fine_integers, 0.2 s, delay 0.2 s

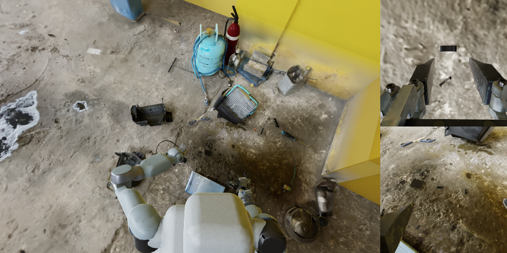R 305 -218 239, 81 10 -57, 13 -99 1, 101. L 441 131 50, 17 -10 -98, -51 -86 0, 40. Camera 53 53 1548, 40 2 -92, 2 -100 -1
30481,-21823,23895,-27307,-1889,-14279,10140,44073,13113,4959,29640,-8035,3021,3990

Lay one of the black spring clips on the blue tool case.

30481,-21823,23895,-27307,-1889,-14279,10140,44363,13269,4760,29682,-8029,3048,3896
